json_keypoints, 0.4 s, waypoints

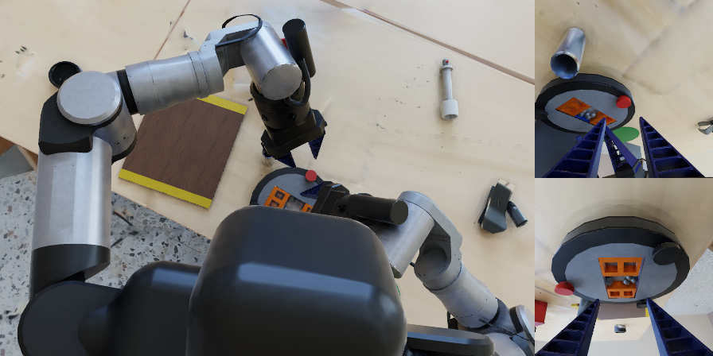R 234 -43 77, 16 46 -87, -94 34 1, 62. L 332 -42 101, -25 -29 -92, 57 -82 10, 44. Camera 92 -1 983, 21 3 -98, 14 -99 0
{"right": {"points": [214.5, -98.3, 181.1, 272.6, -56.9, 76.3, 196.0, -28.8, 76.7]}, "left": {"points": [362.7, -7.1, 211.6, 350.2, -68.1, 104.3, 314.2, -16.0, 97.7]}}

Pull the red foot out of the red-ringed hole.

{"right": {"points": [215.8, -90.0, 179.6, 275.4, -48.2, 76.0, 200.6, -18.8, 76.1]}, "left": {"points": [376.9, -12.6, 200.6, 351.4, -72.1, 94.8, 312.9, -23.0, 94.9]}}
